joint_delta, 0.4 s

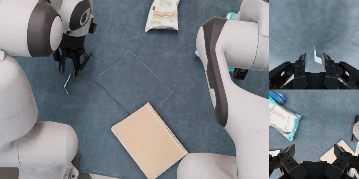R joints 1 -42 1 -154 0 112 44, 324 -238 310, 0 -1 -100, -100 -5 0, 85. L joints 9 16 -11 -141 9 122 -43, 325 259 44, -56 11 -82, -19 -98 0, 36. Camera -195 -54 1358, 35 6 -94, 17 -99 0

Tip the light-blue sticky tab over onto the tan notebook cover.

L500510503482506542496500
